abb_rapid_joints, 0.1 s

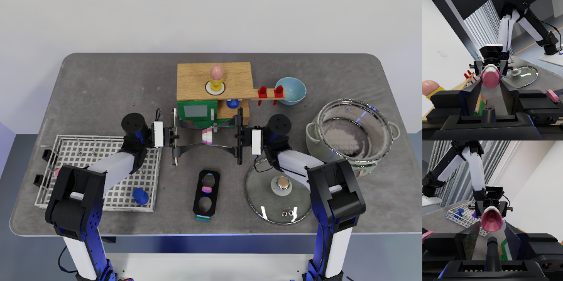R joints 19 116 64 62 -73 -24, 381 -6 196, -1 100 3, 86 0 52, 49. L joints -15 111 60 53 74 31, 379 31 197, 2 -100 0, -86 -2 -50, 41. Camera -4 8 915, 46 -1 -89, 0 -100 1
T_ROB_R: MoveAbsJ [18.6,115.9,63.9,61.7,-73.0,-24.1], vmax, fine, tool0;
T_ROB_R: g_MoveTo 48.7;
T_ROB_L: MoveAbsJ [-14.8,111.1,59.9,52.8,74.3,30.8], vmax, fine, tool0;
T_ROB_L: g_MoveTo 40.7;

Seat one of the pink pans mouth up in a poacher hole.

T_ROB_R: MoveAbsJ [18.7,115.8,64.0,61.9,-72.9,-24.3], vmax, fine, tool0;
T_ROB_R: g_MoveTo 5.9;
T_ROB_L: MoveAbsJ [-15.0,111.0,59.8,52.9,74.1,30.8], vmax, fine, tool0;
T_ROB_L: g_MoveTo 54.6;
